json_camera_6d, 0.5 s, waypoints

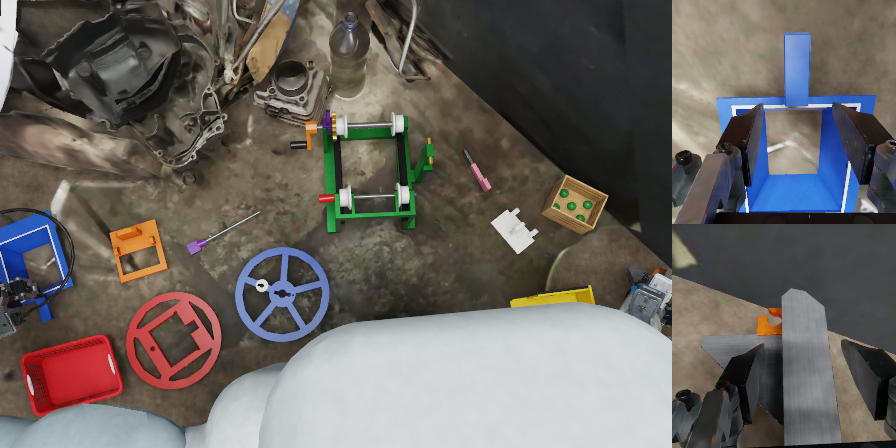R 670 133 1102, 68 -26 68, 72 41 -56, 53. L -619 154 1093, -2 22 98, -92 38 -10, 46. Camera 1194, 0 -22 -98
{"right": {"position": [0.670, 0.133, 1.102], "rotation": [0.135, -0.871, -0.473, 0.718, 0.415, -0.559], "gripper": 0.053}, "left": {"position": [-0.619, 0.154, 1.093], "rotation": [0.391, 0.900, -0.194, -0.920, 0.378, -0.098], "gripper": 0.046}}

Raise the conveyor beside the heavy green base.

{"right": {"position": [0.673, 0.133, 1.103], "rotation": [0.130, -0.867, -0.481, 0.715, 0.418, -0.561], "gripper": 0.000}, "left": {"position": [-0.619, 0.153, 1.093], "rotation": [0.391, 0.900, -0.193, -0.920, 0.378, -0.099], "gripper": 0.046}}
